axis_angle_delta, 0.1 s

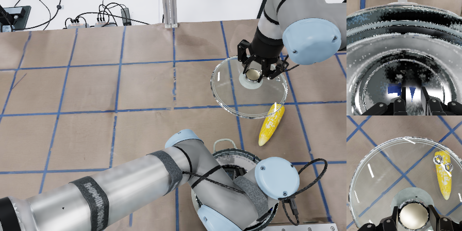R 527 -250 246, 0 0 -100, -67 -75 0, 47. L 204 -197 71, 0 0 -100, -99 -11 0, 25. Camera 133 -25 808, 43 3 -90, -3 -100 -5

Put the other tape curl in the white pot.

right position: 0.0 0.0 0.0; gripper: 0.7
left position: 0.0 0.0 3.3; rotation: -0.83 -0.55 -0.15 0.1; gripper: 2.4
